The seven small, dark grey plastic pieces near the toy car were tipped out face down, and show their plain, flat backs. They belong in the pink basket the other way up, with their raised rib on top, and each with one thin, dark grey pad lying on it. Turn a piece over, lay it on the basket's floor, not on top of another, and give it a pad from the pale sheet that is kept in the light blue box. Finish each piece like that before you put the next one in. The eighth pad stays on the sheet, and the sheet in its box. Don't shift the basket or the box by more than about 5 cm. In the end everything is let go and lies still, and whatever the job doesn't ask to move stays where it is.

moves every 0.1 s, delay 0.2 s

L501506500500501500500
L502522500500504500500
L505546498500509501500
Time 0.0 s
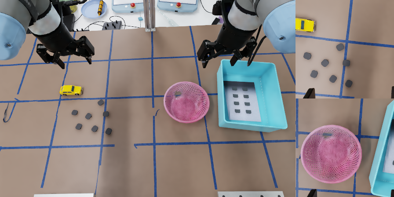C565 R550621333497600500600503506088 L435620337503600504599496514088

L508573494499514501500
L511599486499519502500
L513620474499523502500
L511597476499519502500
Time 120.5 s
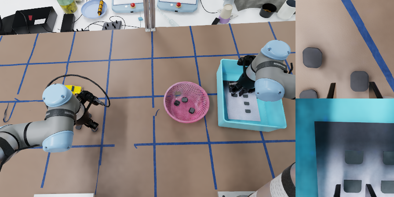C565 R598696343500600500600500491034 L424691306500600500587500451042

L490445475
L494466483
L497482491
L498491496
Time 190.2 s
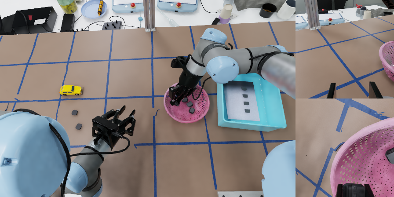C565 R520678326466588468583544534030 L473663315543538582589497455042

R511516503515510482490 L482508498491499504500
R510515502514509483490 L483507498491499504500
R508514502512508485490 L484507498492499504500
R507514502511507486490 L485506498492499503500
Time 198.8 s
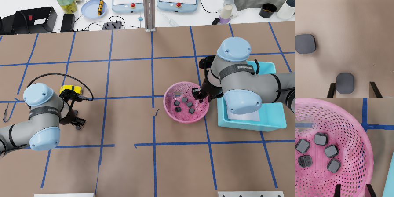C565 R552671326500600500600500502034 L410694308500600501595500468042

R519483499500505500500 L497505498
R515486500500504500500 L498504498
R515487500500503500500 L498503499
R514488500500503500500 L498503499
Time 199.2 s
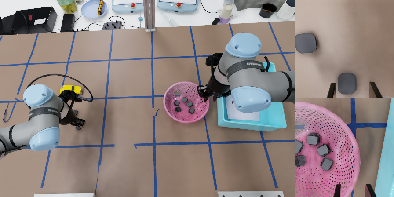C565 R556668325500600500600500497034 L409695308500600501595500468042

R513489500500503500500 L498503499
R512489499500503500500 L499503499
R512489499 L499503498
R511489499500503500500 L499503498
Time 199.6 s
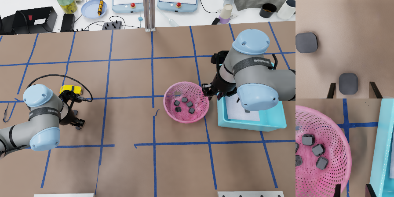C565 R559665325500600500600500495034 L408695308500600501595500468042

R510490500 L499502499
R509491500 L499502499
R509492500 L499502499
R508492500500502500500 L499502499
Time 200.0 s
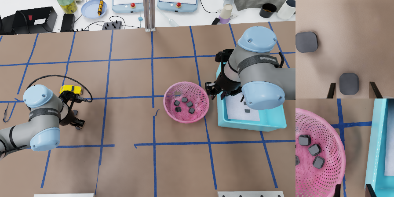C565 R562663325500600500600500493034 L408696308500600501595500468042

R508493500 L499502499
R507493500
R507493500
R506494500
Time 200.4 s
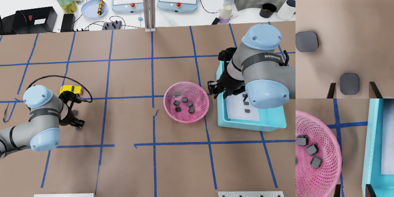C565 R564661325500600499600500491034 L408696308500600501595500468042

R506494500
R505495500 L500500500
R505495500
R505495500 L499500500
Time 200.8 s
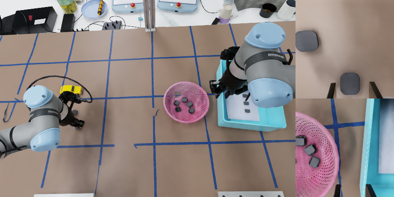C565 R565660325500600499600500491034 L408696308500600501595500468042

R504496500
R504496500
R504496500
R504496500 L500501500
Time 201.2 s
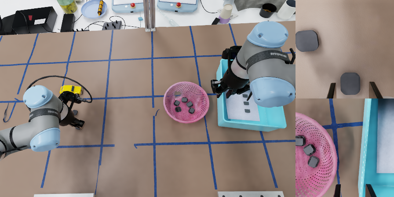C565 R566659325500600499600500491034 L408696308500600501595500468042

R504496500
R504496500
R504496500
R503497500 L499501500
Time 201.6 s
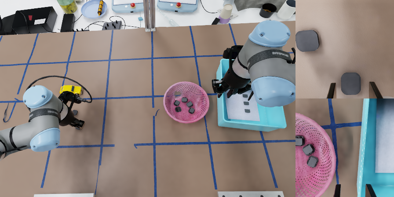C565 R567659325500600499600500491034 L408696308500600501595500468042

R502497500 L499502500
R501498500 L499502500
R501498500
hold
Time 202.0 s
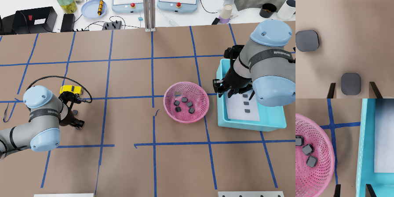C565 R567658325500600499600500491034 L407697308500600501595500468042

hold
hold
hold
hold
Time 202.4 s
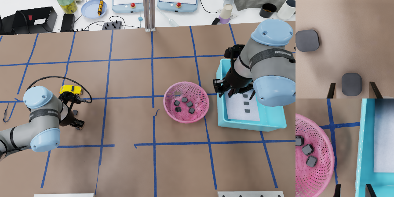C565 R567658325500600500600500491034 L407697308500600501595500468042

hold
R509510503
R533533508
R565564512
R596594508
R584581504
R593589493
R589585484
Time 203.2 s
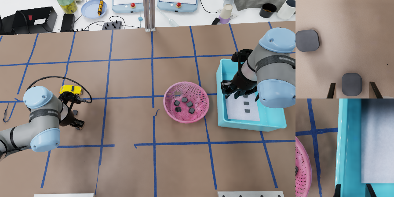C565 R580670328500600500600500491034 L407697308500600501595500468042

R577574480
R555554483
R534534487
R517518492
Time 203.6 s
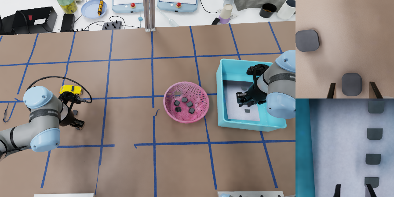C565 R602690325500600500600500491034 L407697308500600501595500468042

R508510495
R503505497
R501503498
R500502499
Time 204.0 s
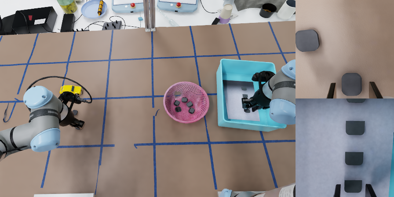C565 R608696323500600500600500491034 L407697308500600501595500468042

hold
hold
hold
hold
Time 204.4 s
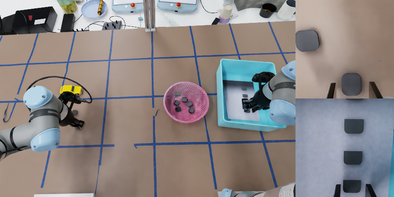C565 R608696323500600500600500491034 L407697308500600501595500468042

hold
R500500500
R499501500 L500501501
R499502500 L500501502
R499503500 L500502502
R500503500 L500503502
R500504500 L500503502
R500504500 L500503502
R500504500 L500504501
R500504500 L500504501
R500504500 L500504501
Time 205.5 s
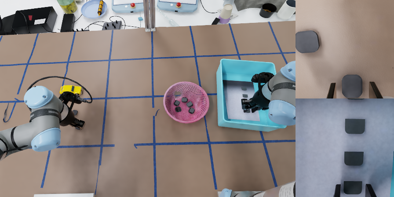C565 R608697323500600500600500491034 L407698308500600501595500468042

R500504500 L500504501
R500504500 L500504500
R500504500 L501504500
R500504501 L501504499
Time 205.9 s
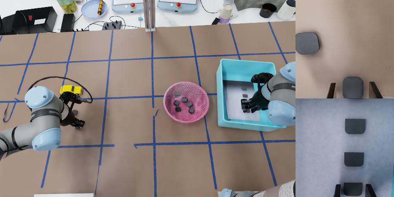C565 R608698323500600500600500491034 L407699308500600501595500468042

R500504501 L501504499
R500503502 L501504499
R500502502500500500483 L500503499499500500460
R500501501501500500483 L500503500499500500460
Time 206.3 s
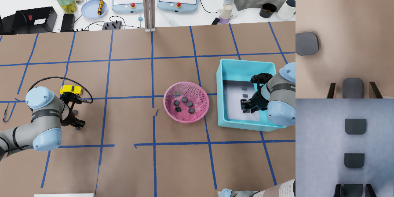C565 R608699323500600500600500491034 L407699308500600501595500468042

R500501501501500500483 L500502500499500500460
hold
R500500499500500500491 L500500500500500500471
R500499498500500501495 L500500500500500500475
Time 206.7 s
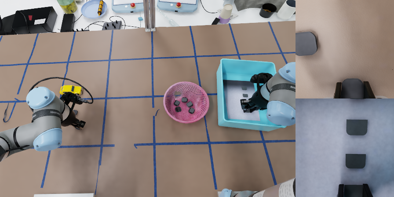C565 R608699323500600500600500491025 L407700308500600500595500468027

R500499498500500501495 L500500500500500500475
R500500498500500501495 L500500500500500500475
hold
hold
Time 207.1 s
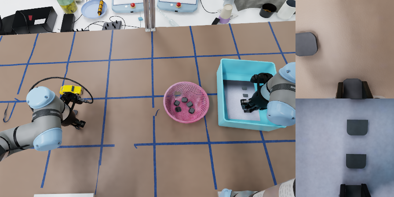C565 R608699323500600500600500491023 L407700308500600500595500468025

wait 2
R500494500 L500495500
R500488500 L501489500
R498482501 L503483500
R498478502 L505479501
R495477502 L507478501
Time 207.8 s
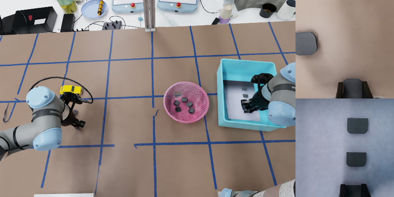C565 R608698323499600500600501491023 L407699308500600500595500468025

R492477502 L509477502
R489478502500499499490 L511478502
R487479502500498499490 L512478502501500500490
R485480503500497499490 L513478503502501499490
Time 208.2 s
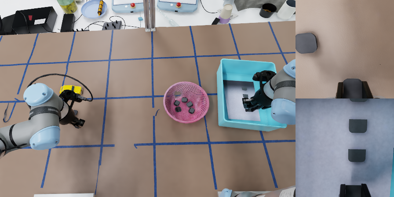C565 R607693323499600500600501491023 L409694308500600500595500468025

R483482503500496499490 L514479503503501499490
R482482503500495500490 L515479503505501498490
R482483502500495500490 L515479503506501498490
R481483502500495500490 L515480503507500497490
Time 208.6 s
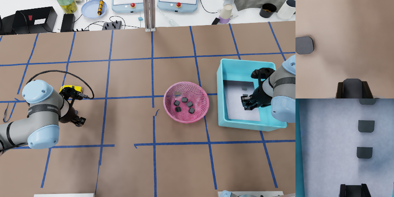C565 R603689323500600500600500493023 L412689309501600501595500468025

R481483502501494500490 L516481502508501496490
R481483502501494500490 L516481502509501496490
R481483502501494500490 L516480503510501496490
R481483503501494500490 L516480503511501495490
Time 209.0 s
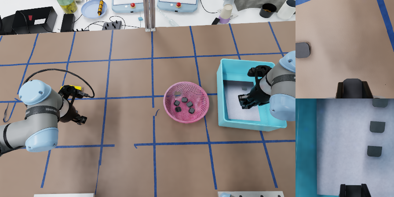C565 R599685323500600499600500497023 L416684310503600506595499467025

R481483503500494500490 L516480503512501495490
R481483503500495499490 L516480503512501495490
R481483502500495499490 L516481503512501495490
R481483502500495499490 L516481503512501495490
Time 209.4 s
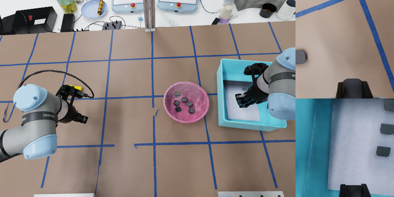C565 R594681323499600500600501502023 L419680310507599515594499467025

R481483502501495500490 L516481503512501495490
R481483502501494500490 L516480503512502495490
R481483502501494500490 L515480503512502495490
R481483502501494500490 L515480503512502495490
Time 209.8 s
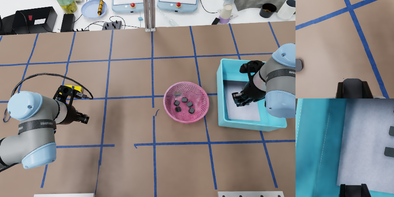C565 R590677323500600499600500506023 L423675311511596525594498466025

R481483502500494500490 L515480503512501495490
R481483502500494500490 L516480503512501495490
R480483503500494500490 L516480503512501495490
R480483503500494500490 L516480503512501494490
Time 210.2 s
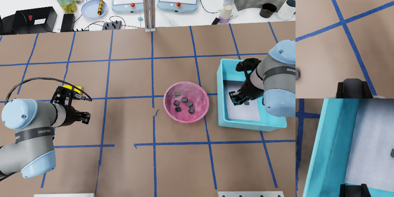C565 R586674323500600500599500511023 L427670312516593534593497464025

R480483503501495500490 L516480502512501494490
R481483502501495500490 L516481502512501494490
R481483502501495500490 L516481503513501495490
R483485502501496500490 L513486502510501496490
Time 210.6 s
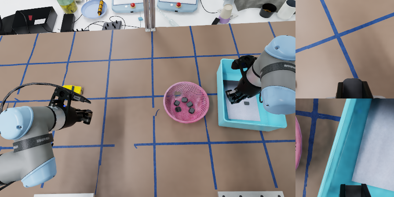C565 R581670323500600499599501516023 L431666313520588543593497463025

R486487502500496499490 L509490501507501498490
R489490502 L505494501504500499490
R491491502 L502497500
R493493502
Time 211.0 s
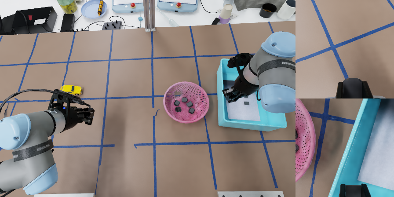C565 R577667324500600500598501519023 L434662313524583550592497462025

R494494502
R495495502
R495495502501499500490
R496495502
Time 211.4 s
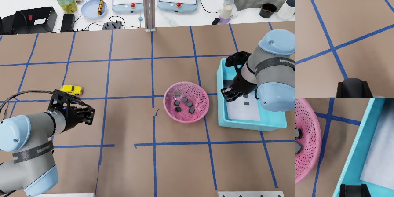C565 R575665324500600499598500520023 L434662313524583551593497462025

R496495502
R496495502
R496495501
R496496501
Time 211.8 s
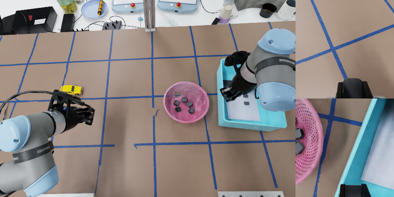C565 R574664324500600499598500521023 L434661313524583551593497462025

R496496501
R495496502
R495496502
R495496502
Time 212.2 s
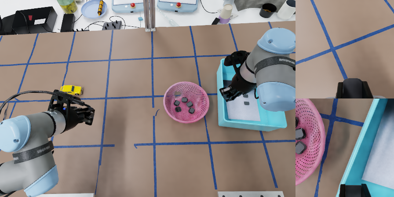C565 R574664324500600500598500521023 L434661313524583551593497462025

R496495502
R496496502
R497496502
R498497502
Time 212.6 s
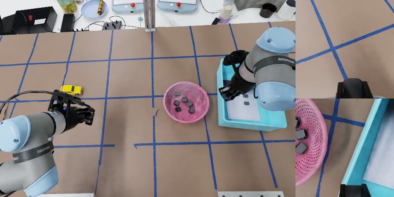C565 R573663324500600500598500521023 L434662313524583551593497462025

R498498502
R499498502
R499498502
R499498501
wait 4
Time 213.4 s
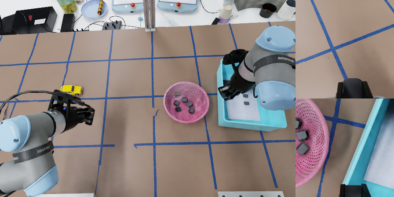C565 R572662324500600500598500521023 L434662313524583551593497462025

hold
R488509504
R457532512
R414562516
R420558514
R391578507
R416561502
R403570493
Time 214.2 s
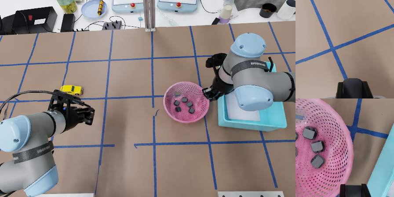C565 R558672327500600500598500521023 L434662313524583551593497462025

R414563488
R435549488
R457533491
R476519494
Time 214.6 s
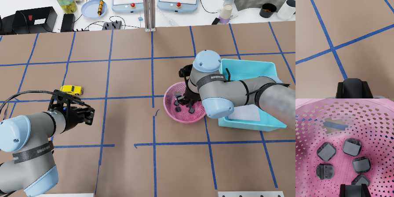C565 R535688327500600500598500521023 L434662313524583551593497462025

R488510497
R495505499
R498503499
hold
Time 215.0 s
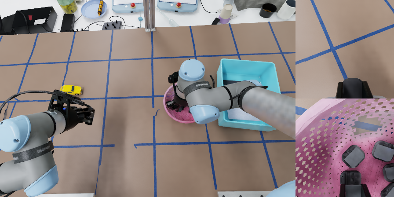C565 R528694325500600500598500521023 L434662313524583551593497462025

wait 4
R501500501 L505496501503501498490
R500500502 L510493502506501497490
R500501503 L515489503508501496490
R500501503 L518488503510501495490
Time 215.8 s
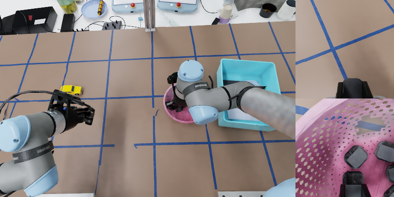C565 R527695325500600500598500521023 L435661313524582551592497462025

R500501504 L520488503511501495490
R500502504 L521488503511501495490
R500502504500499500490 L522490503511501495490
R499502504 L523491503511502495490
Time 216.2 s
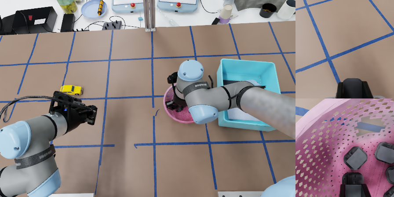C565 R527695326500600500598500521023 L438658314527577558592497461025

R499502504 L524493503512502495490
R499503503 L525494503512502495490
R499503503 L525496504512501494490
R500503502 L525497504512501494490
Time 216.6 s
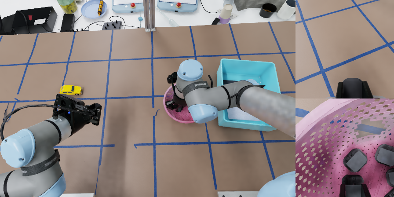C565 R527696326500600500598500522023 L444656315531570564591497460025

R500503502 L525498504512501494490
R500503502 L525499503511501495490
R500503501500500500514 L525499503511501495490
R500502501500500500508 L525499503511501495490
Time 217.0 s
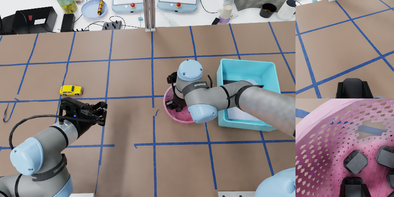C565 R527696327500600500598500522023 L450655316535561571591497458025

R500501501500500500508 L525499503512501495490
R500500501500500500508 L525500503512501495490
R499494501500500500506 L525500502512502495490
R499488501 L525500502512502494490
